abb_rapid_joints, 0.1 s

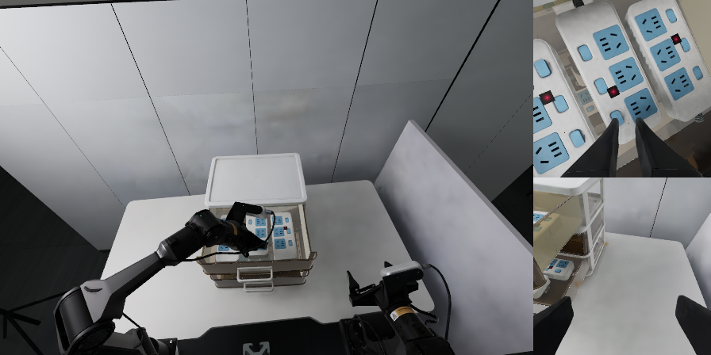R joints 3 -1 -29 0 63 -8, 108 -304 267, 89 5 -46, 11 -99 9, 100. L joints -52 87 -78 0 60 -28, 230 7 259, 27 -36 -89, -45 -87 21, 16. Camera -118 -29 920, 67 -4 -74, -9 -100 -3
T_ROB_R: MoveAbsJ [2.5,-0.9,-29.1,-0.1,62.6,-8.0], vmax, fine, tool0;
T_ROB_R: g_MoveTo 99.8;
T_ROB_L: MoveAbsJ [-51.5,86.9,-78.4,0.3,59.5,-27.8], vmax, fine, tool0;
T_ROB_L: g_MoveTo 15.5;

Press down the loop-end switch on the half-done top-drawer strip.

T_ROB_L: MoveAbsJ [-51.6,87.1,-78.4,0.4,59.3,-28.0], vmax, fine, tool0;
T_ROB_L: g_MoveTo 14.4;
